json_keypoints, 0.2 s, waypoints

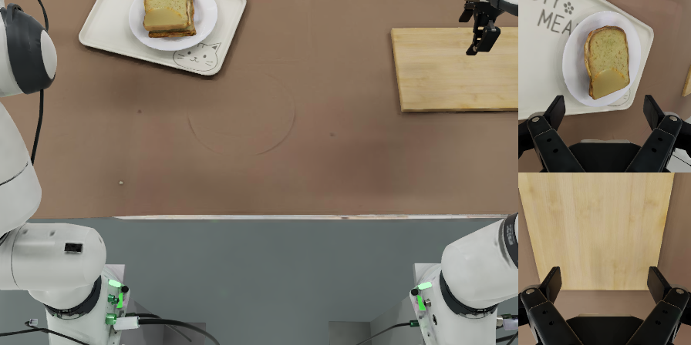R 516 -438 140, 0 5 -100, -100 -1 0, 87. L 683 355 176, 0 -57 -82, 1 -82 57, 88. Camera -211 16 1063, 40 1 -92, 0 -100 -1
{"right": {"points": [516.6, -444.8, 259.4, 569.9, -437.8, 139.5, 462.8, -439.1, 139.7]}, "left": {"points": [682.8, 423.3, 274.1, 683.3, 310.6, 206.3, 682.3, 399.0, 144.9]}}

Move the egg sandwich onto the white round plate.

{"right": {"points": [516.8, -444.8, 259.5, 570.1, -437.7, 139.5, 462.5, -439.1, 139.9]}, "left": {"points": [682.0, 424.5, 276.3, 682.6, 311.7, 208.7, 681.6, 399.9, 147.1]}}
